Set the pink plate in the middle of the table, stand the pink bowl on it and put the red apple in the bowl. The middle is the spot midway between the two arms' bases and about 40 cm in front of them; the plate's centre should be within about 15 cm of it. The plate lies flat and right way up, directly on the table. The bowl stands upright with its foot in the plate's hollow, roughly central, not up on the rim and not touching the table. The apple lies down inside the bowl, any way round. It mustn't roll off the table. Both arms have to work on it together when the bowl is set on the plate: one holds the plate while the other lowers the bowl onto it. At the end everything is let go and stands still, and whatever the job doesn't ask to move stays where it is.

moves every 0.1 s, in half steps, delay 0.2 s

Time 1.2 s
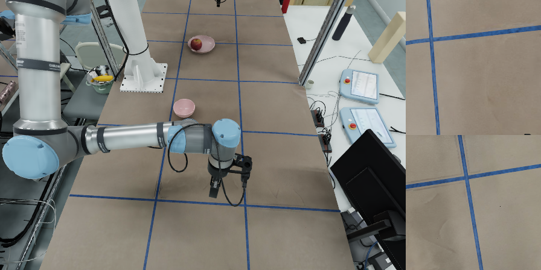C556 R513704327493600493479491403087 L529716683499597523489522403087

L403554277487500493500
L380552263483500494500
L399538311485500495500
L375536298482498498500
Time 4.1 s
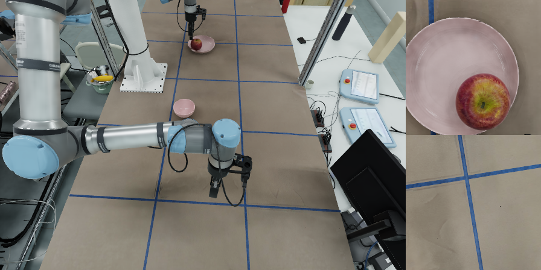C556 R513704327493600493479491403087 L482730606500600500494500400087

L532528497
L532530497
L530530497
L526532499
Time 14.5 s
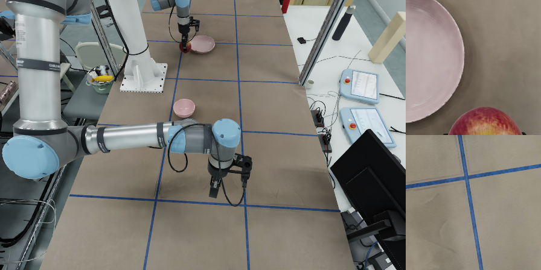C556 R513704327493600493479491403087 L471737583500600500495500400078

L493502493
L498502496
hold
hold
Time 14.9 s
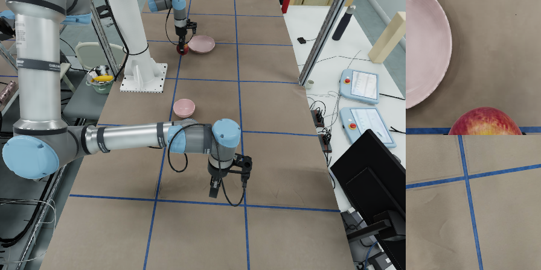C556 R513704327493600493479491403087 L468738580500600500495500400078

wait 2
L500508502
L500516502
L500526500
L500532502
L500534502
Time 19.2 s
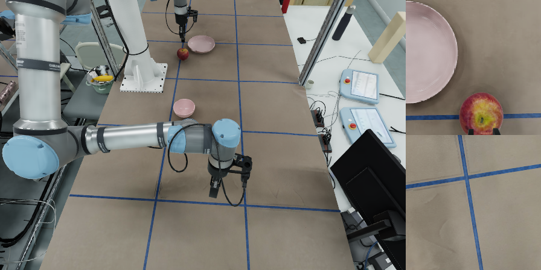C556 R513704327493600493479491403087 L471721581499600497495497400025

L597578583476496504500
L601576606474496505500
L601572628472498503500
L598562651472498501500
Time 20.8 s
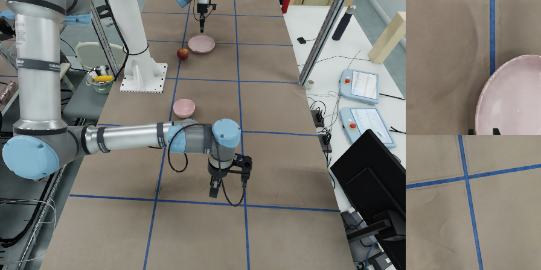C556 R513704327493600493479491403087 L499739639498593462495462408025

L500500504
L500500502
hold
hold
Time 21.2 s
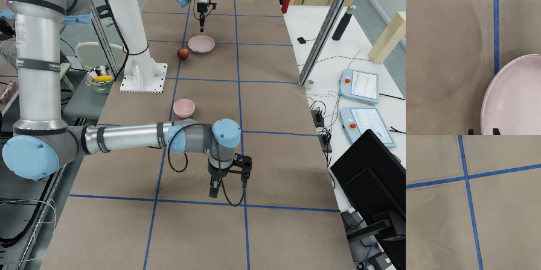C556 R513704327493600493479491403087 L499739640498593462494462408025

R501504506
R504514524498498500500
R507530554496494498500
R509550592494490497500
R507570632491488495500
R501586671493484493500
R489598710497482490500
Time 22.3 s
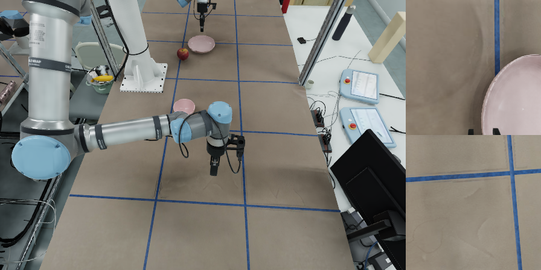C556 R513718356498599489488488401087 L499739641498593462495462407025

R439560689515490490500
R415558714521490492500
R392550728528492495500
R408536682524494498500
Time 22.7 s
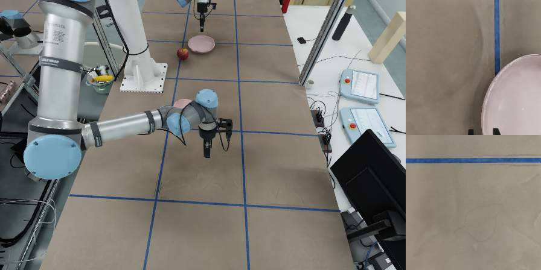C556 R507728382503600493493493400087 L499739641498593462495462407025

R387530696528496499500
R373522696532498501500
R359514699535500505500
R358506689535502507500
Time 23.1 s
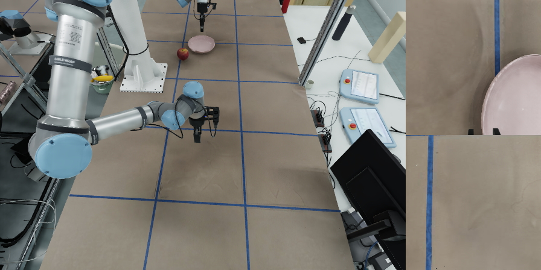C556 R495733406505600504496504400087 L499739641498593462495462407025

R371498660531502507500
R399494619525502508500
R431494577517502504500
R460494544510502503500
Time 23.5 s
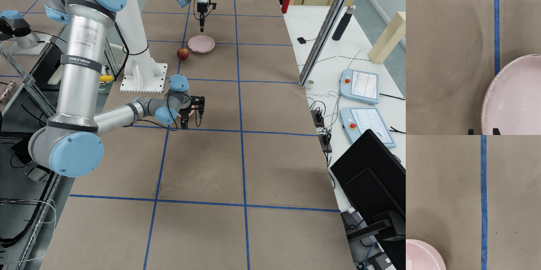C556 R479735428503598517495517402087 L499739641498593462495462408025

R478496522
R489498511
R494498505
hold
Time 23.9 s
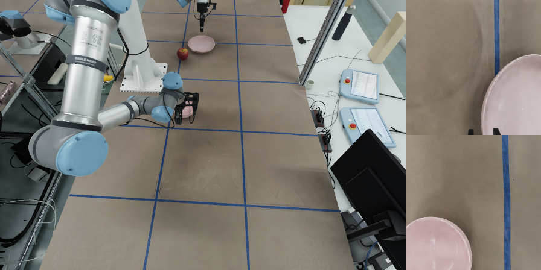C556 R473734435502597523494523403087 L499739641498593462495462408025

hold
hold
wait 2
R505506508500498500460 L502508496
R508512515500498500460 L503516492
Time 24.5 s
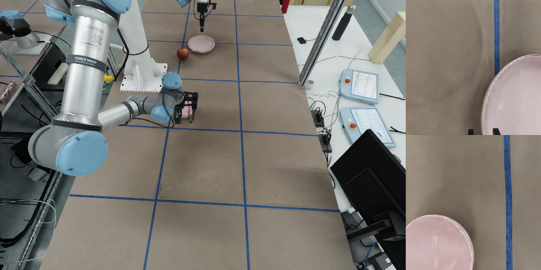C556 R472734436502597523494523403087 L499739641498593462495462408025

R510520521498498500460 L507524487
R511526527 L507530485
R511530527498500500460 L507534485
R511532525500500500466 L506536483
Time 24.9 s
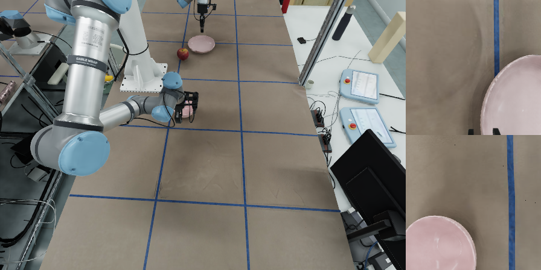C556 R473735437502597523494523403073 L499741640498593462494462408025

R508536521500500500481 L505536485
R506536518500500500484 L503534486
R503534514500500500487 L501530488
R503532512500500500494 L501526490
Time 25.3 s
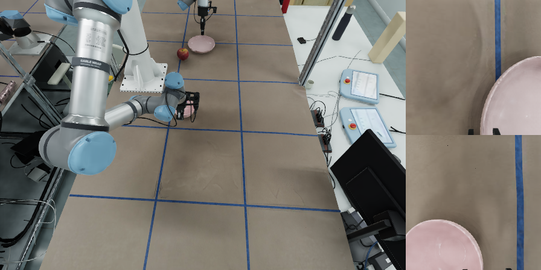C556 R474738440501597523495523403041 L500745638498593462494462408025

R503526508 L499522492
R503522506 L499518494
R500514504500500500468 L500512496500500500475
R500510504500500500468 L500508498500500500475
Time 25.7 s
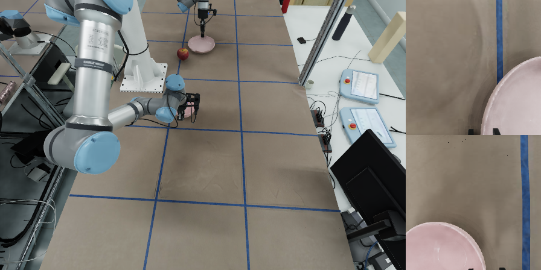C556 R474742441501597523495523403032 L500748636498593462494462408025

R500506504500500500468 L500504500500500500475
R500504502
R502502502500500500475 L500502500500500500490
R502502502500500500490 L500502502500500500495
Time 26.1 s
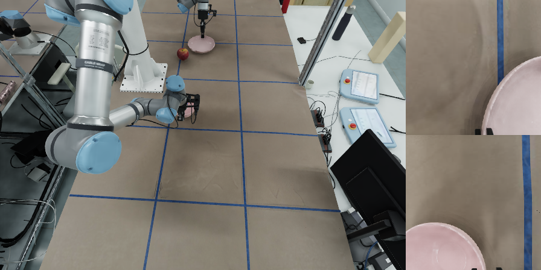C556 R474743442501597523495523403010 L500749636498593462494462408005

R502502502500500500494 L500502502500500500495
R500502500500500500494 L500500502500500500495
R500502500500500500494
hold
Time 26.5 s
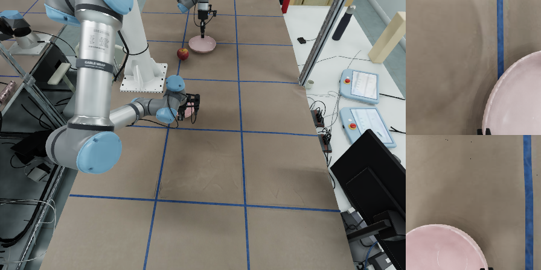C556 R474743442502597523495523403005 L500749636498593462494462408005

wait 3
R500484498 L500488500
R500466498 L500478500
R500430498 L500454500
R500398498 L500434500
R500366496 L500412500
R500344498 L500396500
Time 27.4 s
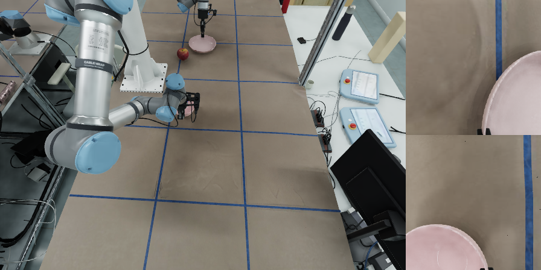C556 R474740442502597523495523403005 L500747636498593462495462408005

R500338496 L500392500
R500340496 L500394500
R500364496 L500410500
R498388496 L500426500
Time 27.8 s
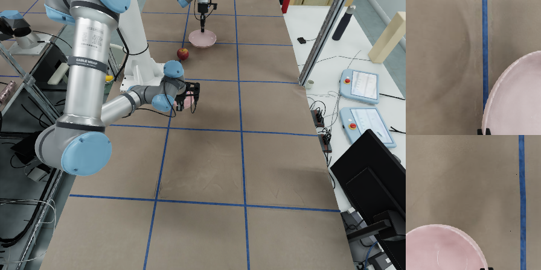C556 R475723442502597523495523403005 L500736636498593462495462408005

R498424498 L500450500
R498452498 L500468500
R500474498 L500482500
R500486498 L500490500
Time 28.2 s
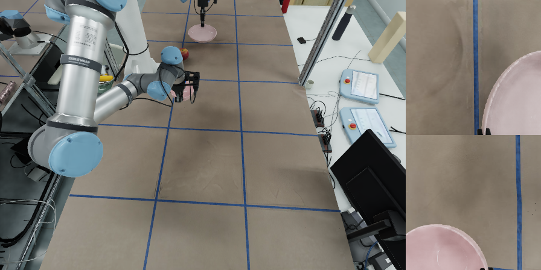C556 R475709442502597523495523403005 L500727636498593462495462408005

R500492496 L500494500
R500496498
hold
hold
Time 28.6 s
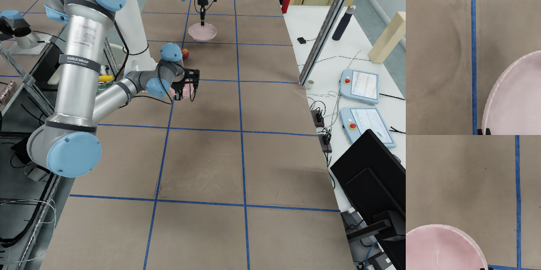C556 R475706442502597523495523403005 L500725636498593462494462408005

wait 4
L505508489
L518520458
L537538408
L555556350
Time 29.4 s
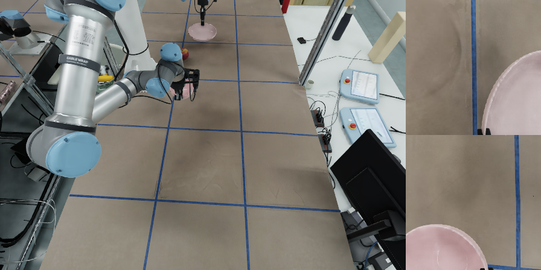C556 R475706442502597523495523403005 L500726635498593462494462408005

L565570288
L567576232
L550558278
L539552247
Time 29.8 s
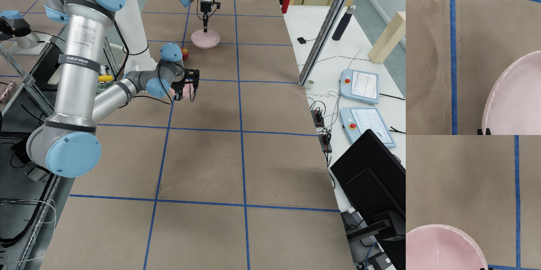C556 R475706442502597523495523403005 L507733616498593462494462408005

L527542226
L516530279
L506522260
L494512261
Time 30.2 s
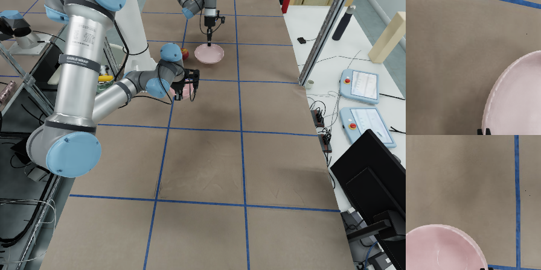C556 R475706442502597523495523403005 L512739590498593462494462408005

L487504272
L485500311
L487496371
L492496422
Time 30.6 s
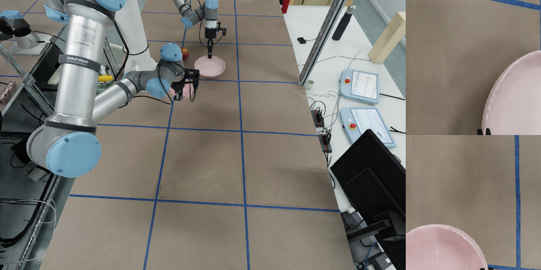C556 R475706442502597523495523403005 L512741558498593462494462408005

L496498458
L498498480
L499498490
L500498496
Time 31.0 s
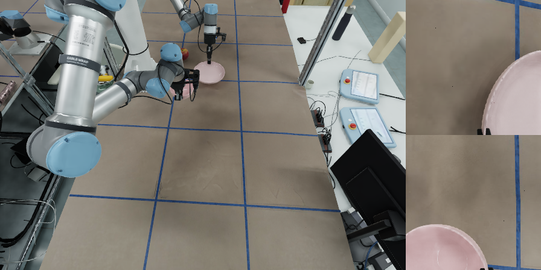C556 R475706442502597523495523403005 L511741549498593462494462408005

hold
hold
hold
hold
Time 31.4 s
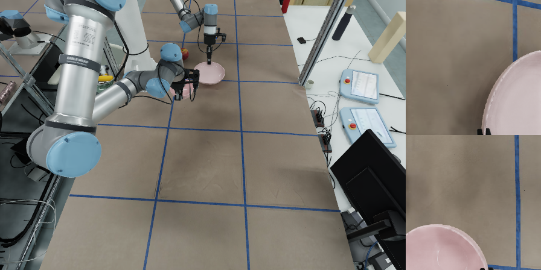C556 R475706442502597523495523403005 L511741549498593462494462408005

R505506506
R521520524
R542542554
R568566592
R592582635
R610590678
R622584717
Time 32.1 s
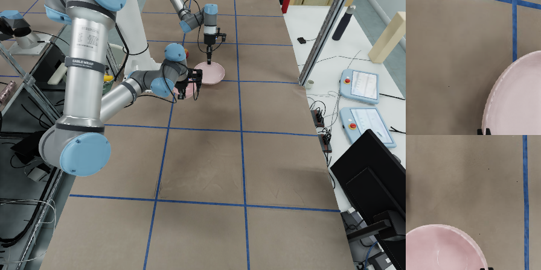C556 R479710448502597523495523403005 L511740548498593462494462408005

R596562677
R596548697
R592532712
R592518730
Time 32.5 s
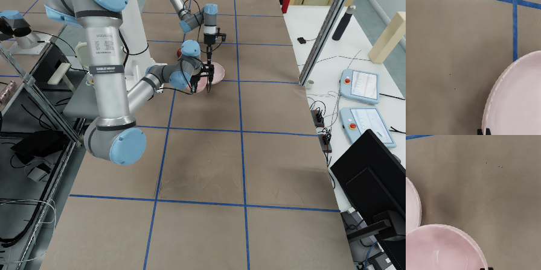C556 R492720470502597523495523403005 L511741549498593462494462408005

R586504733
R571492710
R550488662
R531490607
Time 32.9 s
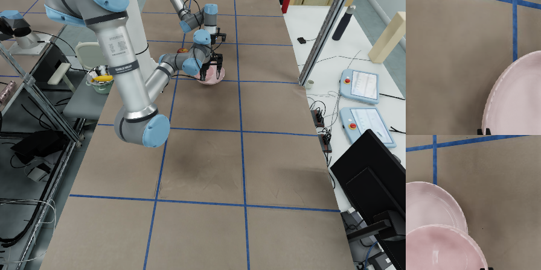C556 R503723496502597523495523403005 L511740549498593462494462408005

R516494563
R507498533
R502502516
R501502506
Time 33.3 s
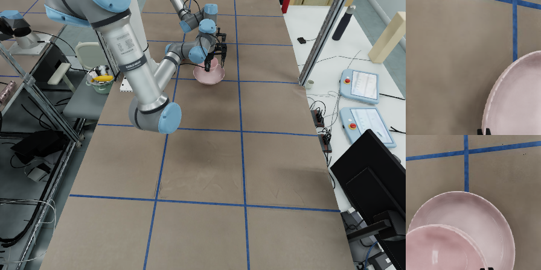C556 R509721512502597523495523403005 L511740549498593462494462408005

hold
R498502496
R497502494
R497502494
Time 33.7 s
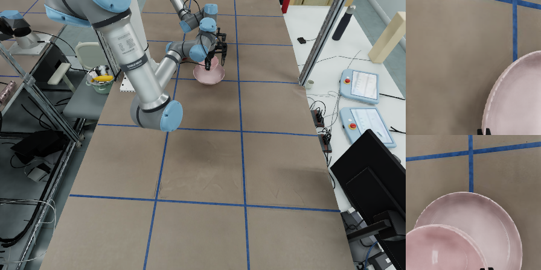C556 R509722513501597523495523403005 L511740549498593462494462408005

R499500494
R500500496
hold
hold
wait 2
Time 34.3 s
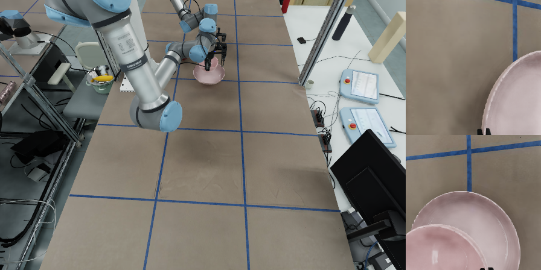C556 R508722512501597523495523403005 L511741549498593462494462408005

hold
R502508500 L500510500
R502518500 L500520500
R502526500 L500528500
R500536500 L498534498
R498540500 L498536498
R498542500 L498536498
R498544498 L498532498
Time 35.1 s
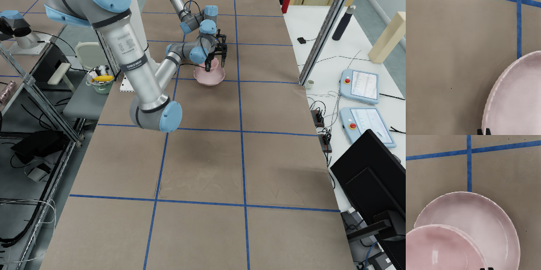C556 R509724512502597523495523403005 L511743549498593462494462408005

R498544498 L498528498
R498544498 L496522498
R498542498 L496518498
R498534498 L496512498
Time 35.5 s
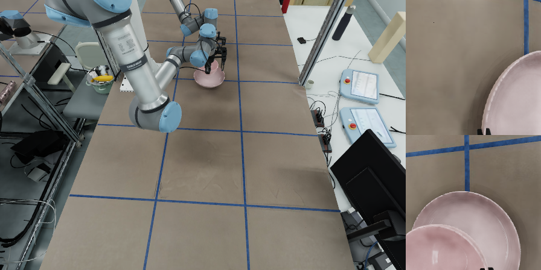C556 R509729513502597523495523403005 L511748549498593462494462408005

R498532500 L498508498
R498530500 L498506498
R498528500 L498504498
R498522498 L498504500
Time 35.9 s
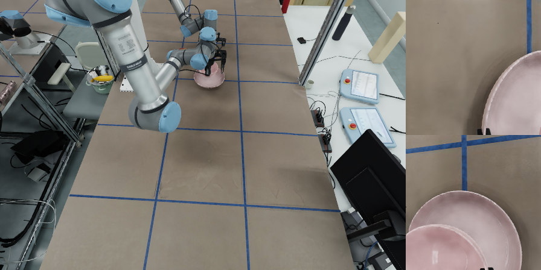C556 R509732513502597523495523403005 L511749549498593462494462408005

R498522498
R498522498
R498522498
R498522498
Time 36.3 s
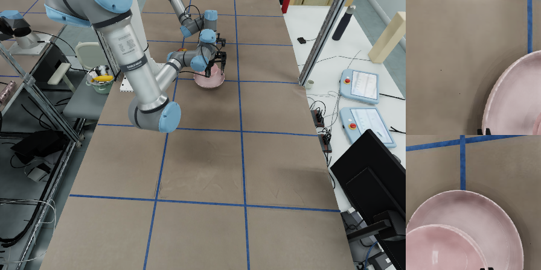C556 R509735513502597523495523403005 L511749549498593462494462408005

R498518498
R498518500
R498516500
R498516500
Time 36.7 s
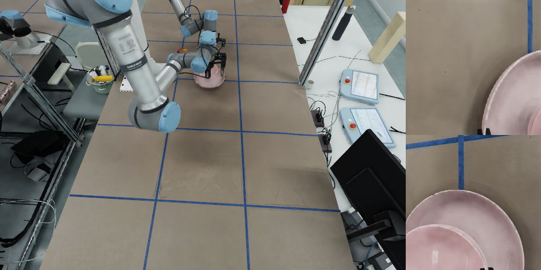C556 R509737512502597523495523403005 L511749549498593462494462408005

R498516500
R498514500
R498514500
R498510500
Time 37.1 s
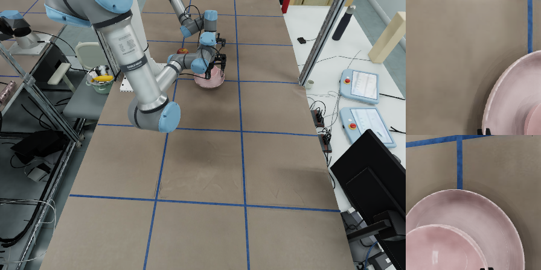C556 R509738512502597523495523403005 L511749549498593462494462408005

R498510500
R498510500
R498512500
R498512500
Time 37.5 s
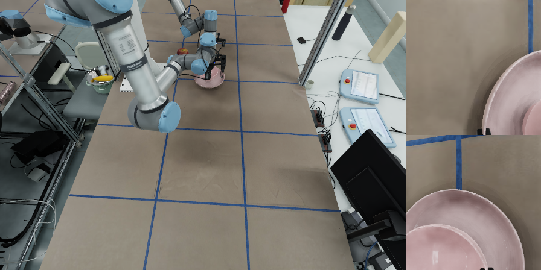C556 R509739512502597523495523403005 L511749549498593462494462408005

R498512500
R498510500
R498510500
R498510500
